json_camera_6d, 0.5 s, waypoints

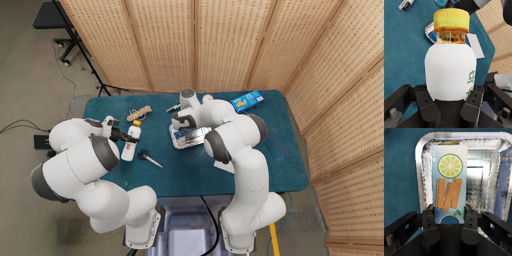R -17 -18 1316, 1 47 88, 27 85 -46, 44. L -303 63 1139, 78 23 59, 56 18 -81, 33. Camera 1203, -1 -47 -88
{"right": {"position": [-0.017, -0.018, 1.316], "rotation": [0.962, -0.248, 0.119, 0.274, 0.845, -0.458], "gripper": 0.044}, "left": {"position": [-0.303, 0.063, 1.139], "rotation": [0.291, -0.957, -0.018, 0.556, 0.184, -0.810], "gripper": 0.033}}

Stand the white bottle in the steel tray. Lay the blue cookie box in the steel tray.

{"right": {"position": [-0.016, -0.015, 1.325], "rotation": [0.961, -0.250, 0.119, 0.276, 0.846, -0.456], "gripper": 0.068}, "left": {"position": [-0.280, 0.050, 1.138], "rotation": [0.300, -0.929, -0.218, 0.428, 0.335, -0.840], "gripper": 0.000}}
